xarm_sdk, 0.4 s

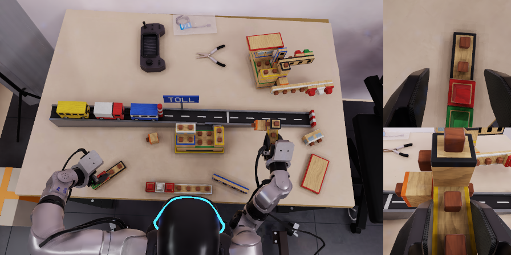R 341 -244 143, 96 3 -27, 2 -100 -1, 31. L 221 296 74, 41 -38 -83, -71 -70 -3, 51. Camera 49 -6 985, 34 2 -94, 6 -100 0
right.set_servo_cartesian([341.0, -244.5, 143.4, -177.2, -74.4, -1.4])
right.set_gripper_position(323)
left.set_servo_cartesian([221.1, 295.8, 74.4, -177.6, -34.0, -46.6])
left.set_gripper_position(533)

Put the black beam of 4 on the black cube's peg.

right.set_servo_cartesian([340.9, -244.5, 145.0, -178.3, -74.6, -0.3])
right.set_gripper_position(0)
left.set_servo_cartesian([209.0, 297.4, 65.9, -179.8, -29.9, -49.1])
